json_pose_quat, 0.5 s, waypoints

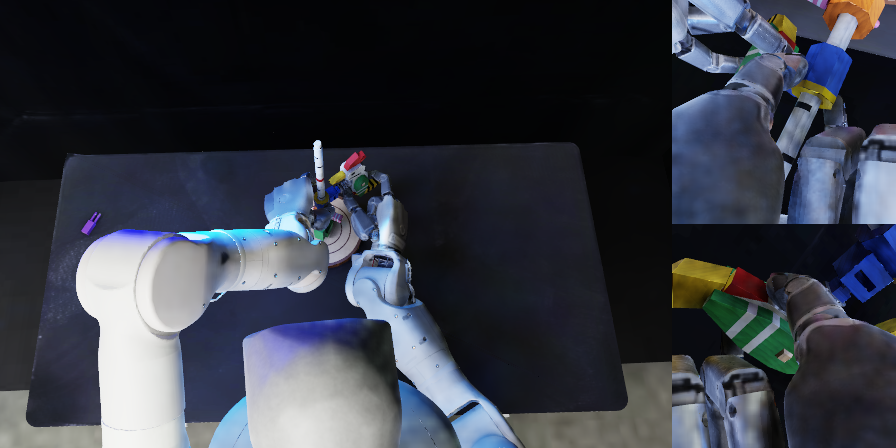R 574 -47 142, 79 56 -26, -57 82 1, 34, tips -48 -73 202, -47 -118 202, -26 -75 100, -5 -78 94, 13 -85 83. L 526 23 178, 33 -36 -87, 78 62 3, 24, tips -42 80 195, -43 115 197, -25 76 99, -4 79 94, 15 84 84. Camera 67 -8 1231, 36 0 -93, -1 -100 -1
{"right": {"position": [0.574, -0.047, 0.142], "rotation": [0.577, -0.235, 0.760, 0.188], "gripper": 0.034, "thumb": [-0.048, -0.073, 0.202], "index": [-0.047, -0.118, 0.202], "middle": [-0.026, -0.075, 0.100], "ring": [-0.005, -0.078, 0.094], "little": [0.013, -0.085, 0.083]}, "left": {"position": [0.526, 0.023, 0.178], "rotation": [0.234, 0.424, 0.870, -0.095], "gripper": 0.024, "thumb": [-0.042, 0.080, 0.195], "index": [-0.043, 0.115, 0.197], "middle": [-0.025, 0.076, 0.099], "ring": [-0.004, 0.079, 0.094], "little": [0.015, 0.084, 0.084]}}

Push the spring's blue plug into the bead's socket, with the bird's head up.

{"right": {"position": [0.569, -0.041, 0.142], "gripper": 0.000}, "left": {"position": [0.527, 0.022, 0.178], "gripper": 0.000, "index": [-0.043, 0.114, 0.197]}}
